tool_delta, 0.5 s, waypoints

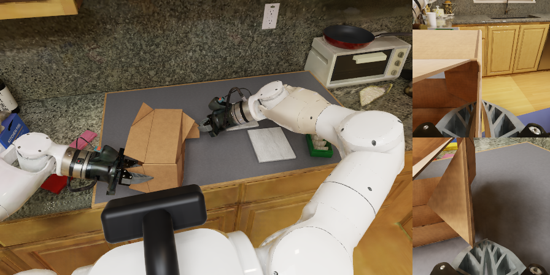R -27 624 690, -82 54 21, 26 1 97, 0. L -158 590 451, 95 33 -1, -1 -1 -100, 3. Camera 735, 0 69 72, 100 0 0

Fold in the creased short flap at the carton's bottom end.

R509445513500501500500 L500501501500500500497
